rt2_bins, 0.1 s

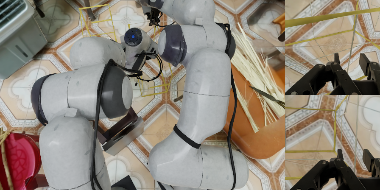R 727 -465 230, 20 18 -96, 94 -31 14, 39. L 570 -361 229, 30 -42 -86, 85 -28 44, 39. Camera 66 -17 1058, 32 -19 -93, -52 -86 0

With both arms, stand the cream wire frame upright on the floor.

0 128 128 126 128 128 128 139 129 127 126 128 128 128 139
